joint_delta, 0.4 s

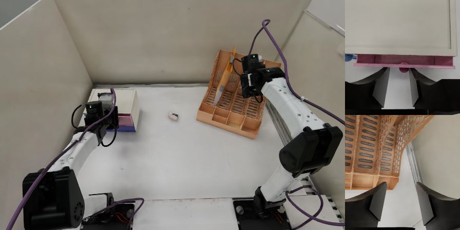R joints 9 98 101 -54 38 0, 416 -344 263, 58 -53 -61, -26 -84 48, 54. L joints 4 74 46 -6 3 4, 374 323 141, 83 0 -56, -2 -100 -2, 38. Camera -124 53 795, 62 -2 -78, -3 -100 0

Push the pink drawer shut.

R500500500500500500501 L491524517542511495499
